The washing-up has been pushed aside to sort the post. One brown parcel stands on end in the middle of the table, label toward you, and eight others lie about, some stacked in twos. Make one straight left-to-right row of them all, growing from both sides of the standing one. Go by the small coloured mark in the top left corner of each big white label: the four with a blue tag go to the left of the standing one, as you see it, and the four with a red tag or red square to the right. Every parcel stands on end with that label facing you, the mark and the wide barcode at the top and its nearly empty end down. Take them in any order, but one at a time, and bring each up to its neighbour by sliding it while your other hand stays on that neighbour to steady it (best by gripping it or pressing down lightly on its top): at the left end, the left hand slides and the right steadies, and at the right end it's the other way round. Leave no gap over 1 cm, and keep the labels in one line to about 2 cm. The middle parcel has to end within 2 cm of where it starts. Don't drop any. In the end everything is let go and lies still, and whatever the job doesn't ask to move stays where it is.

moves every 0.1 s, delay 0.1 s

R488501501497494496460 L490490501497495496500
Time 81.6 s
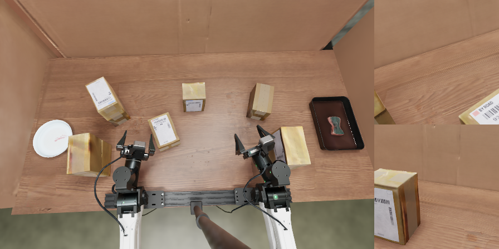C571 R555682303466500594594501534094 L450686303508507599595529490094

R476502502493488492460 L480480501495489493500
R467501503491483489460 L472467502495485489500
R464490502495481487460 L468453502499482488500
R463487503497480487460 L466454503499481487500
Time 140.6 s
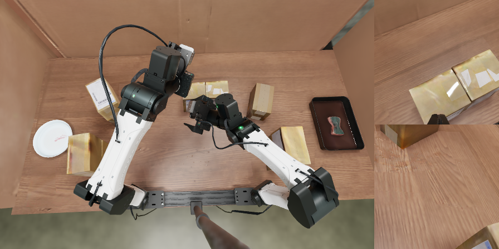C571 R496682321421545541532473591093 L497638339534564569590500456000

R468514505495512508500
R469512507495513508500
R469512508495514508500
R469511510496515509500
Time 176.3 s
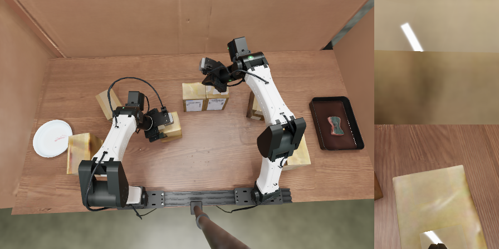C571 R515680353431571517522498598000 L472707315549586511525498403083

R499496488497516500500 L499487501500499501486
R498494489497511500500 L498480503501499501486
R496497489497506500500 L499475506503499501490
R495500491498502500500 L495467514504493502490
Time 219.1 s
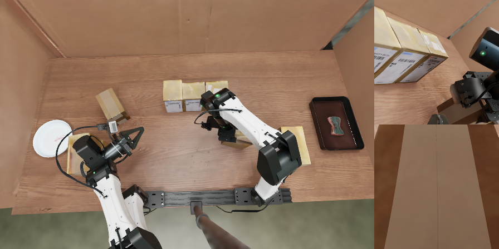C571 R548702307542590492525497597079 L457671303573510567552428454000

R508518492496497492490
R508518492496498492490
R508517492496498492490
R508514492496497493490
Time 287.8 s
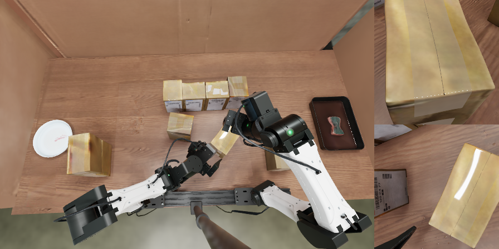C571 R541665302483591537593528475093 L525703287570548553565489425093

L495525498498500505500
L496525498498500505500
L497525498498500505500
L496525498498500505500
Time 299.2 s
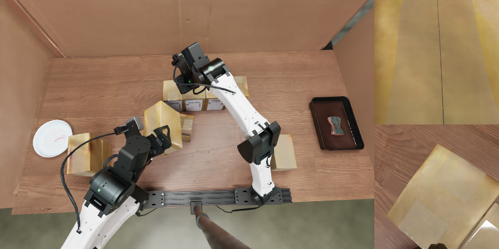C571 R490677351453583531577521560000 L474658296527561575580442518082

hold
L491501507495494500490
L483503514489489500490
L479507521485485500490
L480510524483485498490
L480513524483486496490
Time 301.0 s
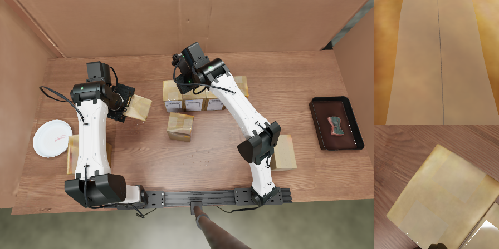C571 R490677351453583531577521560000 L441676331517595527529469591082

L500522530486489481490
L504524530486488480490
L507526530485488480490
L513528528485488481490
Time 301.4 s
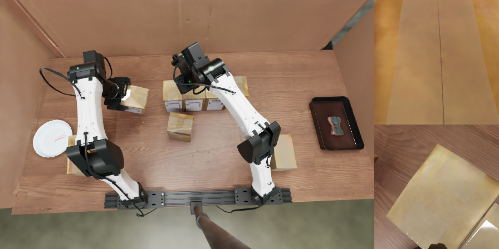C571 R490677351453583531577521560000 L439684342530594515513480597082

L517531527484489481490
L520531522485490483490
L521529518487492485490
L520522510490494488490
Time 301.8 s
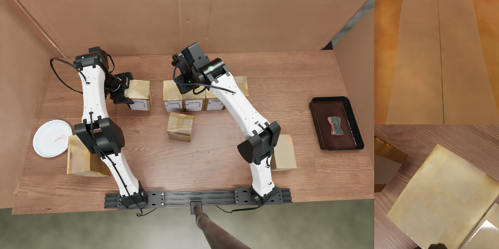C571 R490677351453583531577521560000 L441694350543590505500494600082

L519519505493496491490
L517517502494498493490
L516518500494499494490
L515522499494500495490
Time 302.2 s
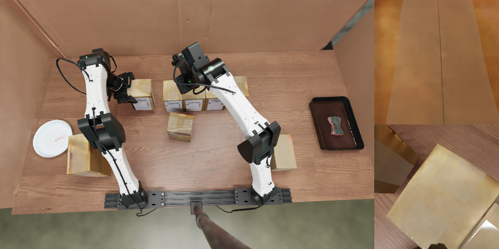C571 R490677351453583531577521560000 L442697352547588504495498600082

L514522498495501496490
L514522494494501496490
L514520493494501496490
L514519493494501496490
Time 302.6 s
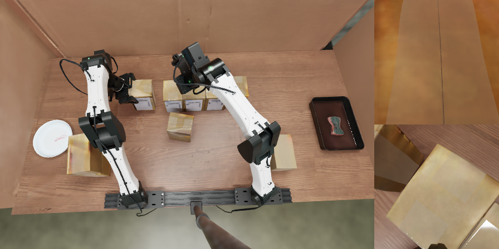C571 R490677351453583531577521560000 L442701353547588504494498600082

L514518493495502496490
L514517493495502496490
L514514492495502496490
L514512493495502496490
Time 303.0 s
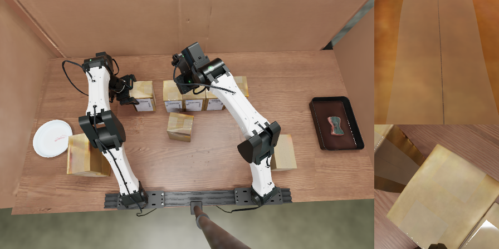C571 R490677351453583531577521560000 L442703353547588504494499600082

L514511493496502496490
L514510493496502496490
L514510493495502496490
L514508493496502496490
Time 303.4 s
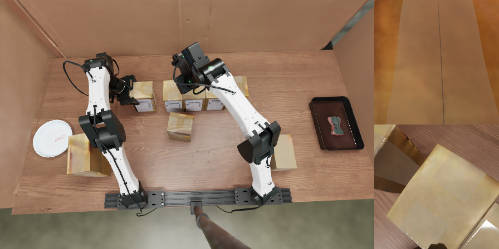C571 R490677351453583531577521560000 L443704353548588503494499600082

L511507495497501497490
L507506496497501498490
L503502498
hold
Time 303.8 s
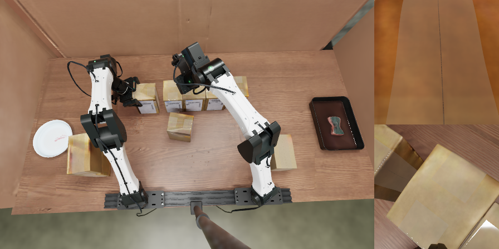C571 R490677351453583531577521560000 L446705351550587500496502600082

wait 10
R494508503 L499505500
R488516505 L499509500
R483523507 L499508499
R481527506 L500504499
R484525505 L499501500500500500514
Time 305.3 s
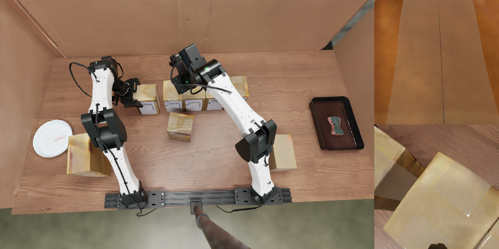C571 R486683353453582531576521561000 L446707351550586500496503600082

R486520505 L499501500500500500513
R491516503 L489496503501500501509
R495516501 L479491506503499501500
R498513499 L472488506504500501500
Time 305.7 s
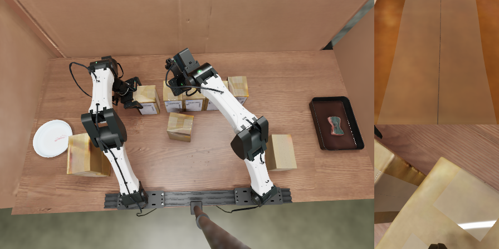C571 R483689355453582531577521561000 L446707351551586499496504600093

R500506497 L466486503505500502500
R498497499 L464486501506500502500
R498497499 L465487501506501502500
R498497499 L466490504511503503500
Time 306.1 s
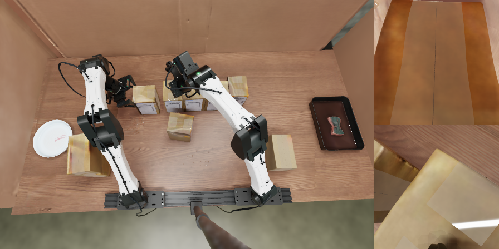C571 R483692354454583530577521560000 L437703351551586501495502600093

R498497499 L465495509516505504500
R498496499 L473501507520508504460
R499496499 L483504502522510504460
R499496499 L491499496523512503460
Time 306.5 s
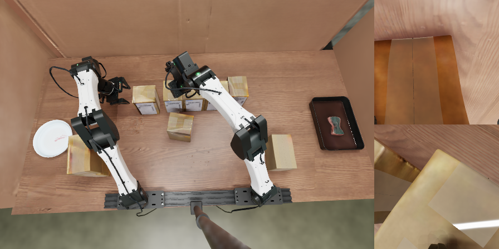C571 R483692354453583530577521560000 L430710355549586513500486599054

R500496500 L494490494525513503460
R500500500 L492487496525515503460
R500503500 L490489496525516502478
R501505499 L491491497525517502500
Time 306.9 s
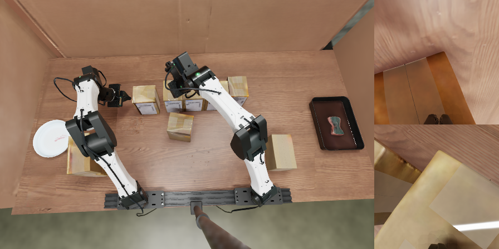C571 R483693355453583530577521560000 L429713354551582525513464593000

R502505498 L493491497525517502500
R503505497 L496490497527516503500
R505508496 L499489497528515504500
R505507496 L500489495528514504500
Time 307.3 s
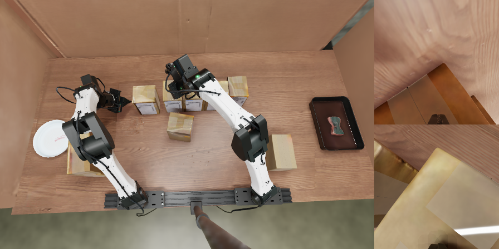C571 R482694355452582532576521561000 L429718353555576535526445579000

R504507496 L499489494528513504500
R504507497 L497488495528512505500
R504507497 L496487495529512505500
R504507497 L506484497526511505500
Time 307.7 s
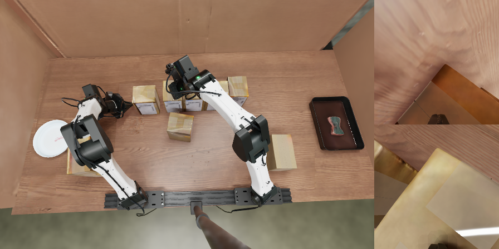C571 R482694354452581532576521561000 L431722352558567546536428559000

R504507497 L515482498523510504500
R504506497 L520481499516506504500
R504506497 L522481501510503504500
R503506498 L524481502506502503500
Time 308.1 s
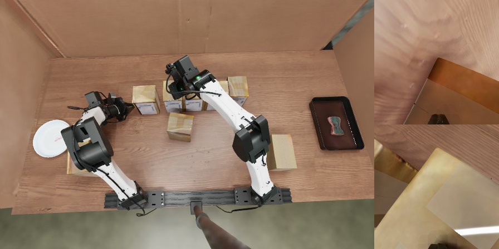C571 R482694354452581532576521561000 L436722350560560553541420544000

R503506498 L519482503504500502500
R502506499 L510484503503499502500
R502505499 L507486503503498503500
R502505500 L506486504503498503500
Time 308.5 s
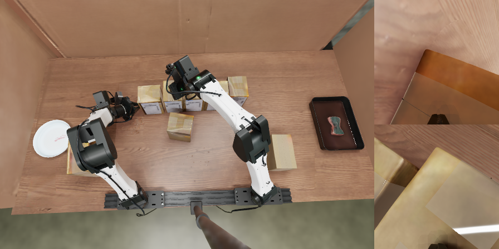C571 R482694354452581532576521561000 L442722351561559552541420543000

R502505500 L507486503503498503500
R502505500 L504485503503498503500
R501505500 L502485503503498503500
R501505499 L502485503504499503500
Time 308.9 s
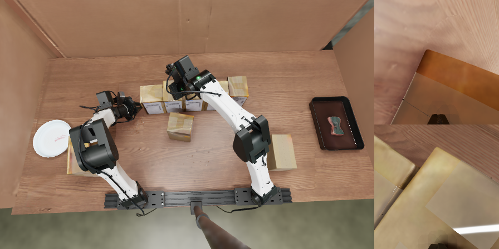C571 R482694354452582532576521561000 L444722351560560552541420544000

R501505499 L502485503504500503500
R501505500 L502485503504500503500
R502505500 L503487502504500502500
R501504500 L504488501503501501500
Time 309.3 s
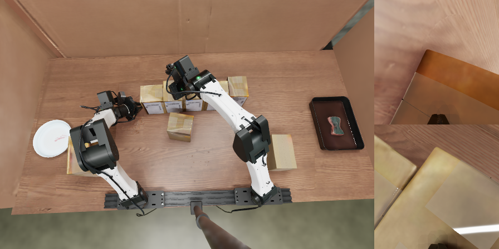C571 R482694354452582532576521561000 L445722351560560553541420544000

R501505499 L504488501503501501500
R501505499 L503488501503501501500
R501505499 L503487501503501501500
R501505499 L503488501503501501500
R501505500 L503488501503501501500
R501504500 L503488501503501501500
R501505500 L503488501503501501500
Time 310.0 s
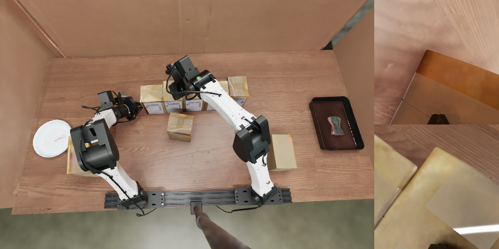C571 R483694354452582532576521561000 L445722351560560553541420544000

R501504500 L503489501
R500504499 L503491501
R500504499 L503495500
R500504500 L502497500
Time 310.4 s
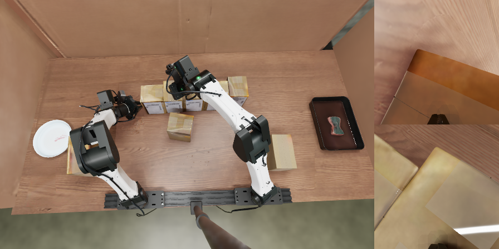C571 R483694354452582532576521561000 L445719351559560554543420542000

R501504500 L502498500
R501504500 L501498500
R500504500 L494499500501499499500
R500504499 L487498500501497499500
R499489501502500502500 L481499499501496499500
R499474503505500504500 L478499499501495499500
R498469503506500504500 L478499499500494500500
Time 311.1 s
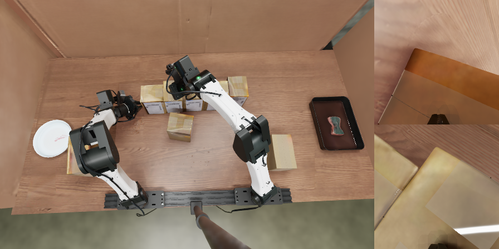C571 R483694354452582532576521561000 L445718351560558554541419542000

R498459502507500505500 L471490503500495506500
R497449504510500507500 L465481506500497512500
R497447505511500508500 L463468515504499520500
R496446506512500508500 L463458522509500528500
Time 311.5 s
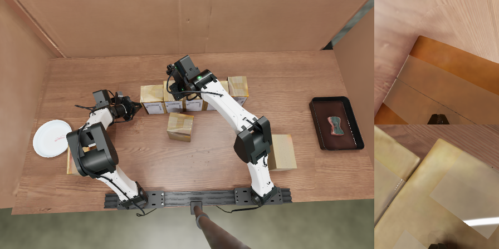C571 R484692352453582532577521561000 L442714349560562551543422545000

R496451506511500508500 L467456516511500529500
R496458506509500507500 L471458509512500528500
R496464507508500506500 L476462500512501524500
R495466507508500506500 L479462495512501521500
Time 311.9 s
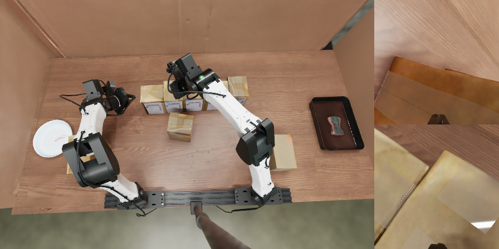C571 R484688352451581533576521561000 L438699351548567557560428535000

R502458500508495505500 L485464490513502519500
R509451494508491504500 L489467486513502519500
R515453485507484504540 L500477485511504519500
R519457484508478505540 L509485487509505521500
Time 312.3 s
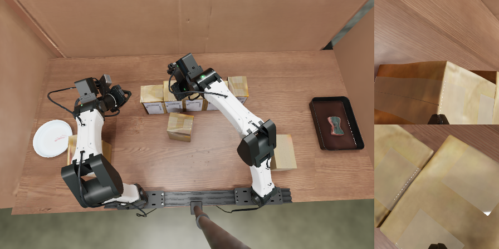C571 R487685348451582529573520565017 L439683346543562566571432518000

R522466480508476504540 L518494492507506521500
R523477475506475501540 L520499496506506522500
R521483472505475500540 L516506500504504519500
R521482473505475501526 L512510501503503517500
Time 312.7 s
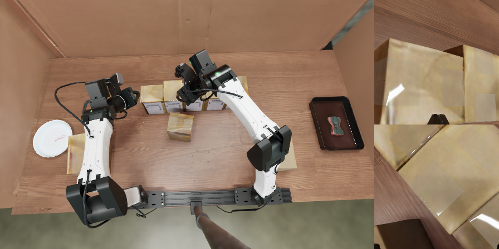C571 R496681340449584518558519579084 L453678343543562566582443501000

R521483474505474503510 L498512503501499513500
R521485475505474504500 L489511505500496510500
R521488475505473504500 L483509506500494508500
R520490475505472504500 L483509506500494507500
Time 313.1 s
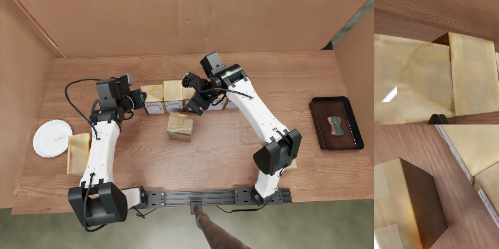C571 R506681330449586502540521589093 L456679342541564565585448497000

R518491477505472504500 L484508505499495507500
R516491480506474505500 L485508505499495507500
R509490487507479506500 L486507505499496505500
R501494492507485506500 L489506504499496503500
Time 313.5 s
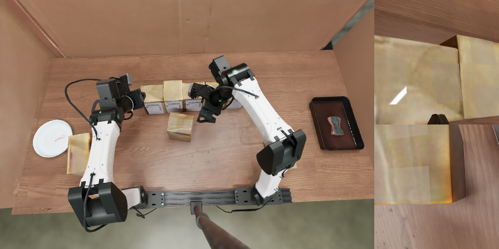C571 R513683321452587488518523596093 L454679342537565566588452499000

R495497494506489506500 L494505503
R494499494505492506500 L496504503
R492497496505494506500 L498504502
R491495497504496506500 L499503502
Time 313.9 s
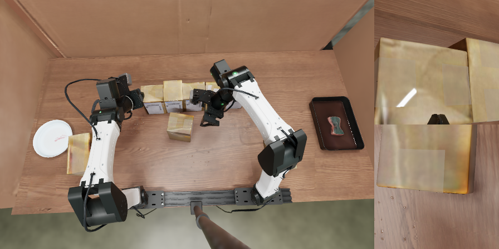C571 R514686319453587485511522597093 L453680343535566566588453500000

R489493498504497506500
R488494498504497506500
R487494497504497506500
R487494498504498506500
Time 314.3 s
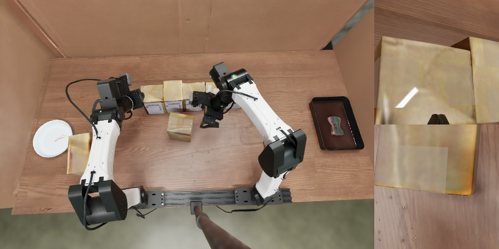C571 R513688318453587485509521597093 L453681343535567566588453501000

R488491499504498505500
R490489499503499505500
R491488500503499505500
R491488501503499505500
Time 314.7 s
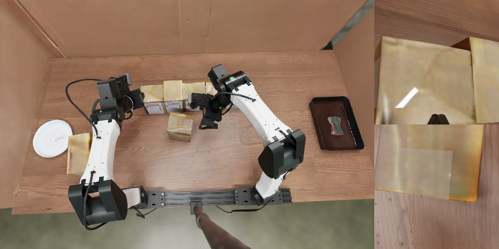C571 R512689318453587485508521597093 L453681343535567566588453501000

R491487501503499505500
R491488501503499505500
R492488501503499505500
R494490502503500504500
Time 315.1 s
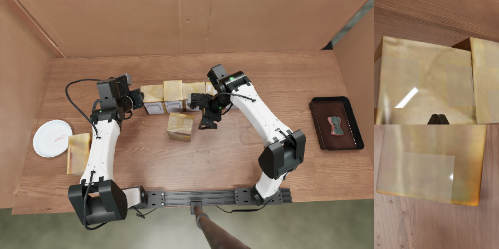C571 R511688318451586486507520598093 L453681343535567566588453501000

R496493502502500503500
R498497501
hold
hold
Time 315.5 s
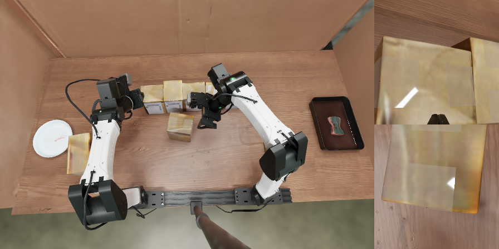C571 R510686318449585487507519598093 L453681343535567566588453501000

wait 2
R499502499
R497504498
R496506495
R497509493
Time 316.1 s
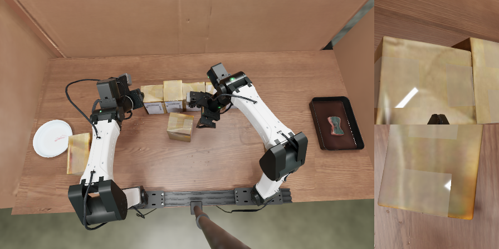C571 R508686319447584489506516599093 L453681343535567566588453501000

R498512491497500498500
R499513492496501498500
R498513492497501498500
R498513492497501498500
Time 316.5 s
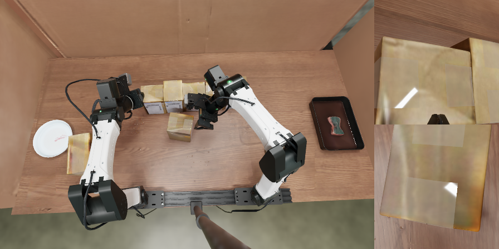C571 R506688317447584489506517598093 L453681343535566566588453501000

R498513492497501498500
R499512493497501498500
R500512494498501498500
R500513495498500498500
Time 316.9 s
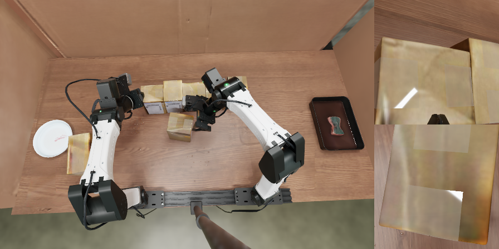C571 R504689316447584489506517598093 L453681343535566566588453501000

R500514496498500497500
R499515497498500497500
R499517497497501497500
R500520497497501497500
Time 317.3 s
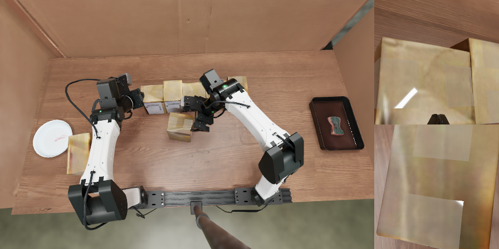C571 R502690317446584490506516599093 L453681343535566566588453501000

R503519497496501496500
R504517496496501496500
R504516496496500496500
R504516496496500496500
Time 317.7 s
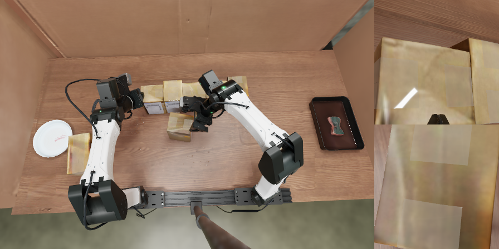C571 R502691317446583490506516599093 L453681343535566566588453501000

R504515497496500496500
R504515497496500496500
R504515497497500496500
R504514497497500496500
R503510499498500497500
R502504500
